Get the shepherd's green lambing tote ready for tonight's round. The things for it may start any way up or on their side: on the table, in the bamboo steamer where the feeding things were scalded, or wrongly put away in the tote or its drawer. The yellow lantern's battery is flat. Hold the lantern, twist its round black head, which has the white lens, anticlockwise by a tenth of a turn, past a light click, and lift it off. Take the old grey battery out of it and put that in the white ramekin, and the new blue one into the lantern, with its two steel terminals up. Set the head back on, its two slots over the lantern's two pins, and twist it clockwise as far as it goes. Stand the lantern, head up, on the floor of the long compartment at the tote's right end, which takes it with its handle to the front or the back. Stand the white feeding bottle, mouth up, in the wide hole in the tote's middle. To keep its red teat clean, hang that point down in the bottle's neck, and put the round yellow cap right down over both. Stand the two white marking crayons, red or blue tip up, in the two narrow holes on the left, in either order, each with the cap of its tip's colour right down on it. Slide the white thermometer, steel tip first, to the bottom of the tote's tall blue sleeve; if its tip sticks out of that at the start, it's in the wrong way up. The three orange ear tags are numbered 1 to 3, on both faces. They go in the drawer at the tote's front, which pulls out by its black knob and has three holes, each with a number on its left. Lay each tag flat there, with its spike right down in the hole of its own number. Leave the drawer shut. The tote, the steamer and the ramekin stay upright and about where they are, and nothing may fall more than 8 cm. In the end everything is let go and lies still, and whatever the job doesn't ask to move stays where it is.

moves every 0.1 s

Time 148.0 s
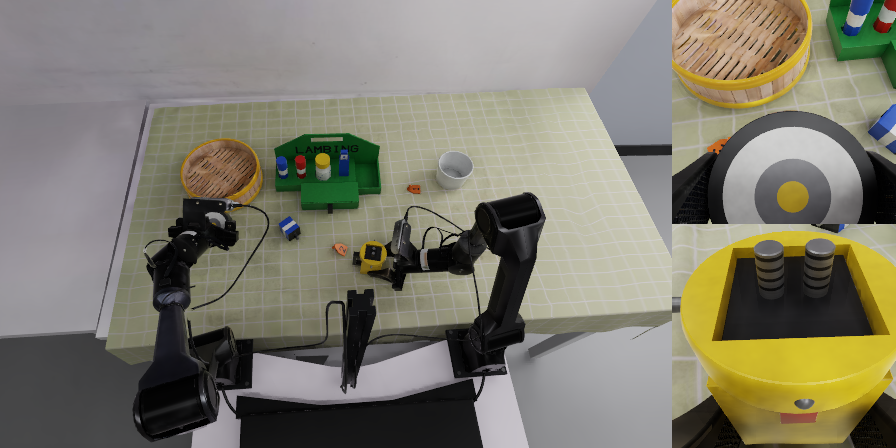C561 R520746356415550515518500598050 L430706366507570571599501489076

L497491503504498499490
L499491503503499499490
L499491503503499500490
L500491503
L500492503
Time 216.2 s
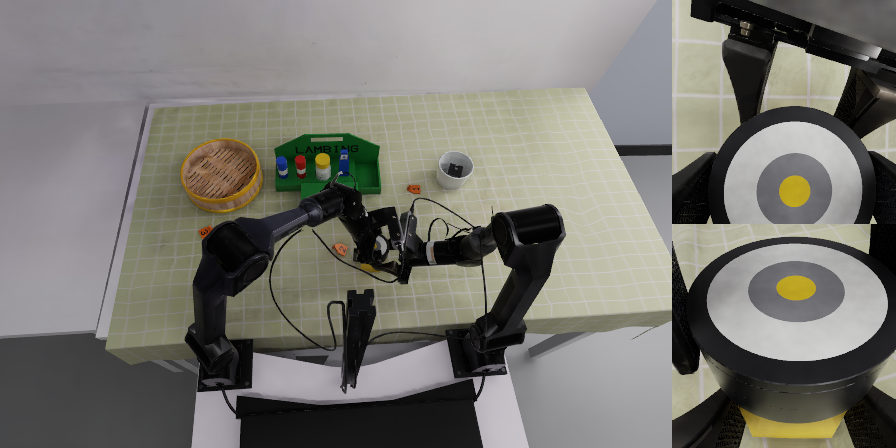C561 R523739357415551515518500598050 L523729357537593494506491401077

R499500497 L499500501499495499490
R498500497 L499500501499495500514
R499500497 L499500501499495500500
R499500497 L499500501499495500500
R499500498 L500499498499498500492
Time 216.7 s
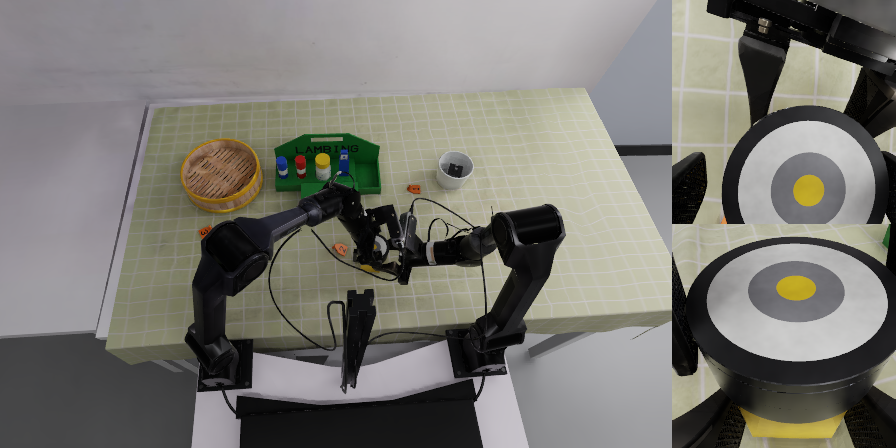C561 R523739357415551515517498599050 L523729358537593495510490401088

R499500498 L500499497499499500490
L500499498500500500493
hold
R499500498
hold
hold
R499499498
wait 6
L500499501501500500460
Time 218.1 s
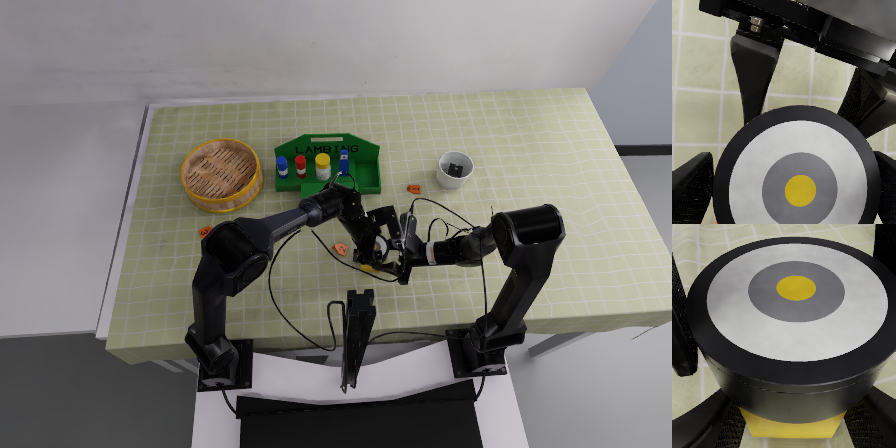C561 R523739357415551515517498599050 L523729357537593494510489401080

L500499501501500500460
L500499502501499499460
L500499502501499499460
R499500498 L500499502501500499460
L500499502
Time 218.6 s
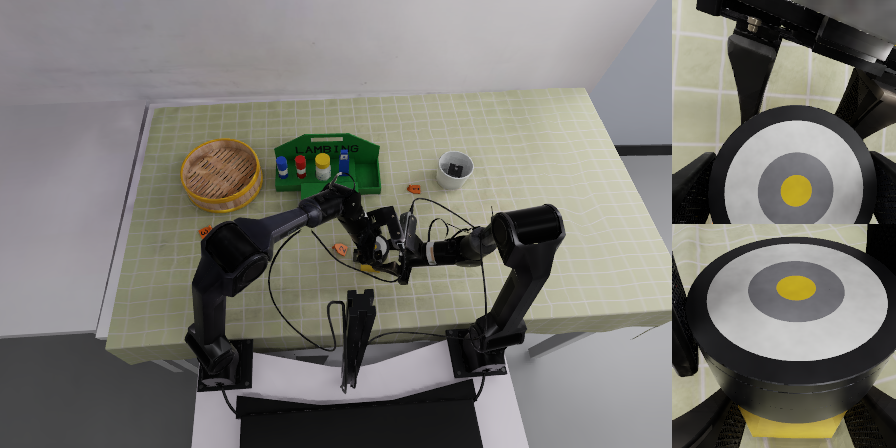C561 R523739357415551515517499599050 L523729357537593494511489401078

R499499498 L500499502
L500500503501505500490
L500501503501510500490
L501501502501516500490
R499500498 L501500502501520500490
R499500498 L502500501501522500490
R499499498 L502500500501523500490
